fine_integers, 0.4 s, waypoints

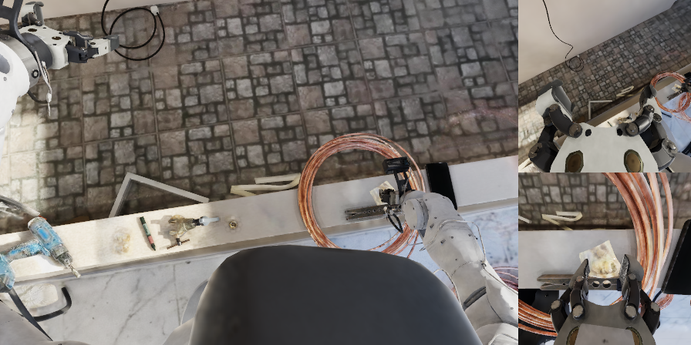R 429 -374 30, 42 8 -91, 20 -98 0, 58. L 551 342 636, 78 -21 -59, -27 -96 -1, 120. Camera 176 25 1194, 24 1 -97, 5 -100 0
42912,-37356,3048,-30123,-3031,-6702,5767,55096,34249,63648,26780,-3777,13682,12020

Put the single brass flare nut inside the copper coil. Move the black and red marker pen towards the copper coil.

40592,-32710,9939,-29990,-3424,-6648,5848,50367,34547,54657,28013,-2609,12490,10807
